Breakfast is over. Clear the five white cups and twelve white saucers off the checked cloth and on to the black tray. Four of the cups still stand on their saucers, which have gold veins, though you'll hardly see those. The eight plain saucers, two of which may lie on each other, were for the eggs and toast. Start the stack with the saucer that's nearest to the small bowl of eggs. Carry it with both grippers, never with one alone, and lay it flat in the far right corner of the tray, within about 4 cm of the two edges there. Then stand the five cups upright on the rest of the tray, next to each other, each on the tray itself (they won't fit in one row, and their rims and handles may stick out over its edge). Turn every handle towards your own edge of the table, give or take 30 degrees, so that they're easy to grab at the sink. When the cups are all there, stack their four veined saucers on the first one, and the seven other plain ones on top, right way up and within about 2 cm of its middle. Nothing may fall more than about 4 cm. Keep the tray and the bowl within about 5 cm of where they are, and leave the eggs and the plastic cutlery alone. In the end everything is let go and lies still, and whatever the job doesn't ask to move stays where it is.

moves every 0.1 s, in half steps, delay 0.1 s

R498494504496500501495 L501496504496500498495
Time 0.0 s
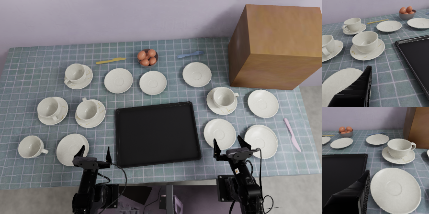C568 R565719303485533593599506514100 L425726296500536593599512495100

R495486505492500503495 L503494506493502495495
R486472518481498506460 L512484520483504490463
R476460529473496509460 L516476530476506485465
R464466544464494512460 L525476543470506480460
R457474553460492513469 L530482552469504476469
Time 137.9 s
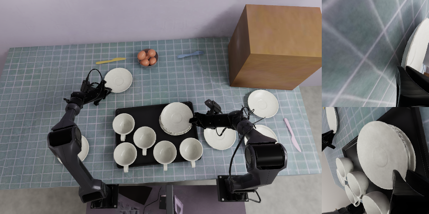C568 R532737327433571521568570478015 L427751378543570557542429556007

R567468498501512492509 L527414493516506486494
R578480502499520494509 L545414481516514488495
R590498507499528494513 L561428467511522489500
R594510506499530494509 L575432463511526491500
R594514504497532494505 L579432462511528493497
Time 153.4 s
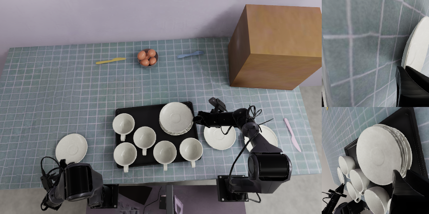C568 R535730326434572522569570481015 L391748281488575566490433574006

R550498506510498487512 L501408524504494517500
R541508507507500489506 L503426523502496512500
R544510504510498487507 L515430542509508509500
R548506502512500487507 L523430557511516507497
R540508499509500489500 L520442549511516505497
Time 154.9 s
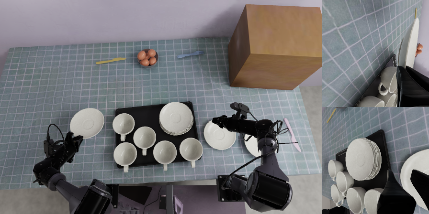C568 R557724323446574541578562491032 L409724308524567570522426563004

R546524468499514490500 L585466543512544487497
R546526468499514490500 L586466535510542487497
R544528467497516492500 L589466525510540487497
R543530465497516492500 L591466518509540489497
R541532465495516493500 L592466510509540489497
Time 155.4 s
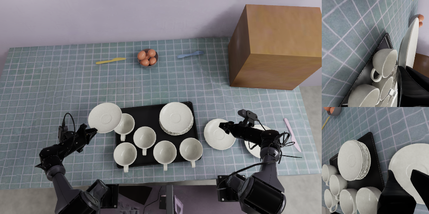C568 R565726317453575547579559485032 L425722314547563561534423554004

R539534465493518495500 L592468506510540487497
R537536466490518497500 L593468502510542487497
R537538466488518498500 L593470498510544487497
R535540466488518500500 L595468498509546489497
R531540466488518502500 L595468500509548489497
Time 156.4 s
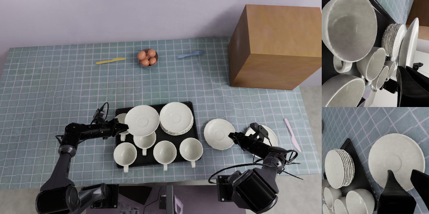C568 R576735307463577552570560461032 L461719317579557525551418526004

R512538467485516510500 L579484542511532493497
R510536467487516510500 L582484541511528493497
R508536469487516510500 L582484541511526493497
R506534469487514510500 L582486541511524493497
R506532470486514512500 L580488538511522493497
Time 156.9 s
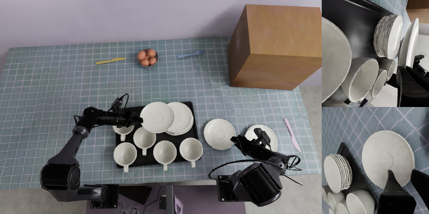C568 R579739303463577552560563451032 L477721324582556510555418513004

R504530472489512511500 L576492536509520493497
R501526474491512509500 L568492533509516493497
R499524476491508509500 L555490527509514493497
R497522479491506507500 L544490522509510493497
R496520481491504505500 L536488519507510493497
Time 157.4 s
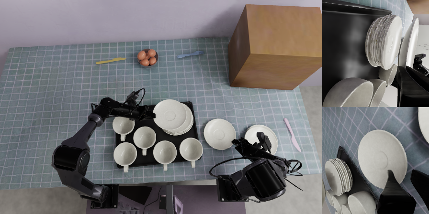C568 R580741301462576553552564444032 L489725330582557502556418506004

R494518481491504505500 L532488516507508493497
R496518481491502505500 L528486514507508493497
R494518483491502505500 L525484511507506493497
R494518483494502503500 L521480511507506493497
R494518483493504505500 L521480511507506493497
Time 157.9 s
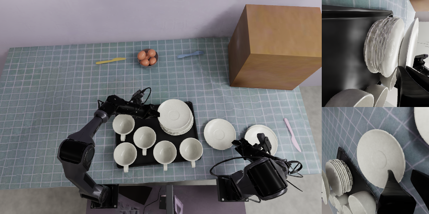C568 R580742300462576552550565443032 L494728333582557499557418503004

R494518483493504505500 L521482509507506493497
R496518483493504505500 L519484508507506493497
R494516485493502505500 L515480506507506493497
R494514487494502503500 L511476505507504491497
R494514487494502503500 L509472505505504491497
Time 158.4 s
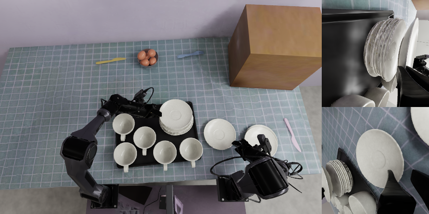C568 R580742299462576553548565442032 L496730333582557498557418502004

R494514487494502503500 L509472505505504493497
R497512490494500503500 L510474503505502493497
R501510492 L508472503505502493497
R503508494 L506476499503504492497
R502504498 L506480499503504494497
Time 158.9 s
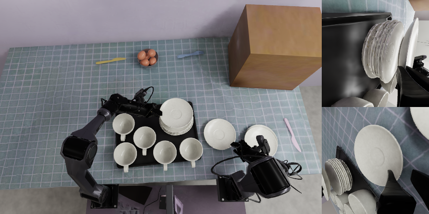C568 R579744298460576551547565440032 L496729334583556499556417501004

L502486496
L501492496
L500496498
hold
hold
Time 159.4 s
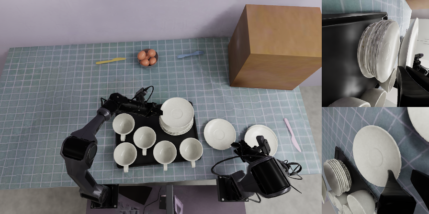C568 R579744298461577551547564440032 L497727334584554498554416499004

hold
R498506504 L498504500
R497510506 L498512498
R492518513 L496524498
R489524521 L494538497
R489526521 L494544499
R492526519 L494548503
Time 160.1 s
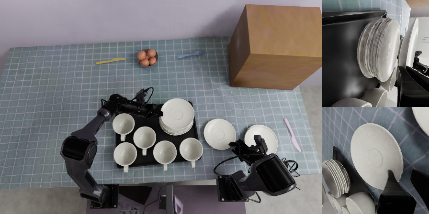C568 R578748299460577550546564439032 L497728333585553497553415497004

R496520514 L493546505498494504497
R499518508 L493540505498494504497
R501510506502500496489 L493532505498496504497
R501504504502500496489 L493526505
R499500504502500498472 L494524503497498508514
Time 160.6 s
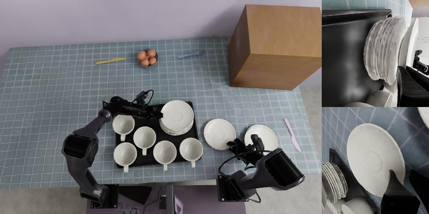C568 R577751301461577550547564439025 L497732333585553497553415497004

R500500502502500500478 L494524501496498514510
R500500502502500498492 L494524501497498524506
R500502500500498498494 L496520499498498530500
R502502500500498498494 L492516503501498536500
R502502500500498498494 L489510505503496539500
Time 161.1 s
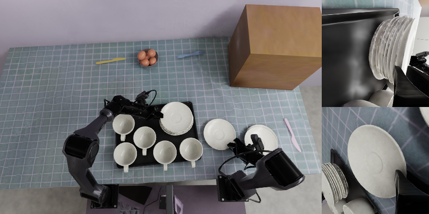C568 R576751301461576551546565439007 L497734333579561497561421498014

R502490502504498501494 L473506509504496531500
R501480504508498503494 L457506509505496523500
R497454506517500510494 L451484508504496515500
R497430510524500515495 L449464506505496511500
R496412518525498513495 L439460500505492509500
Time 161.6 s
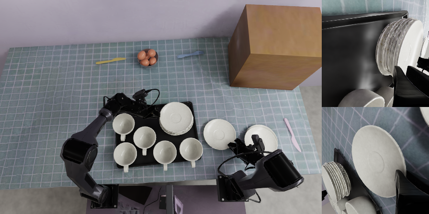C568 R576748301459573554544568442005 L492731333569572499572431497014

R497402522521498507500 L432468497509488511500
R497422520514498504500 L444486497507488511500
R487422527510500499500 L440498492506486513506
R477418535509498493498 L433504491508484513506
R476426533507498495498 L438506496508484513500
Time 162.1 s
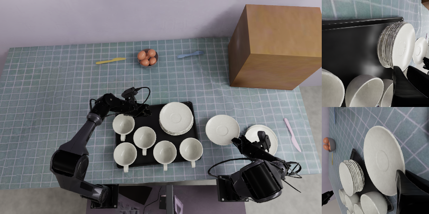C568 R577735305461569561547572449003 L482723332567574508574433497018

R461428533510496501498 L430502499512480514500
R449428536515496506498 L422500498516476514500
R458442527513496508498 L437504502513482512500
R450442528516494514498 L435504502514480514500
R442440531518492518498 L425500501516478514500
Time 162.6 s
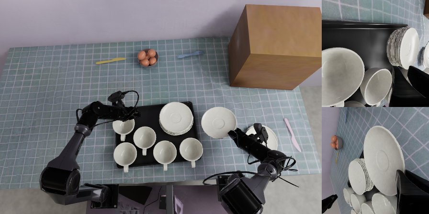C568 R570725310461567563550573453003 L470720330561576521578437500019

R427434533520484521498 L410496497520472517500
R421432532517478524498 L405494498522470519500
R422442530513470522498 L405494498522470519500
R420452530507462521498 L405494498522470519500
R419468532501458520498 L404492496524468519500
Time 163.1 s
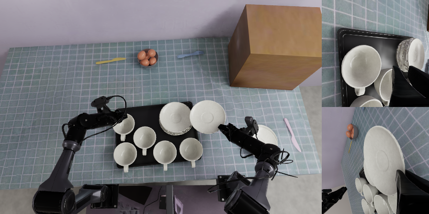C568 R557717315445558561548581467003 L454716328550576540582443505019

R421480534500456516498 L404492496524468519500
R423490539500460512498 L404490496524468521500
R426496543501464510498 L404490496522468521500
R430500544501472508498 L410490497520470521500
R439502539501480506498 L420492498516472518500
